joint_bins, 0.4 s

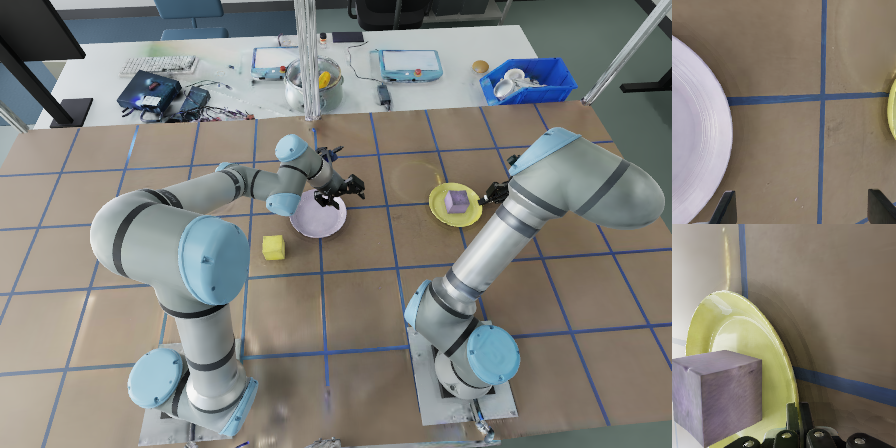R joints 42 -53 92 -94 -62 -57, 528 -562 27, -1 70 -72, 1 -72 -70, 4. L joints -111 -113 -106 -37 61 -26, 489 -97 129, 0 -54 -84, 1 -84 54, 88. Camera -110 -14 1038, 50 -3 -87, -6 -100 0

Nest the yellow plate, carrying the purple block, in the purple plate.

143 116 152 109 136 142 0 119 89 145 169 114 110 255
